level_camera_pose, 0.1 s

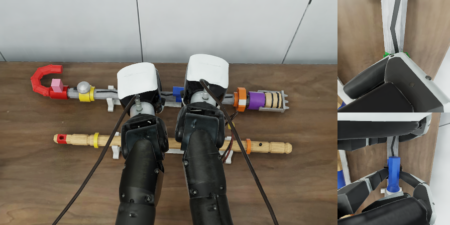R 44 787 457, -10 99 12, 2 -12 99, 18, tips -1 137 179, -6 172 175, -16 124 109, -30 128 112, -51 130 118. L -21 811 460, 33 94 13, 4 -15 99, 21, tips 46 140 167, 43 179 163, 39 129 100, 54 130 101, 76 130 103. Camera 844, 0 89 46, 100 0 0
R511697364490599512502488599018t500500500i500500500m500500500r500500500l500500500 L495703365533594513504485599021t500500500i500500500m500500500r500500500l500500500

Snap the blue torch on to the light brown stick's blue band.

R511697364489599511503489599000 L495703365533594513504485599000
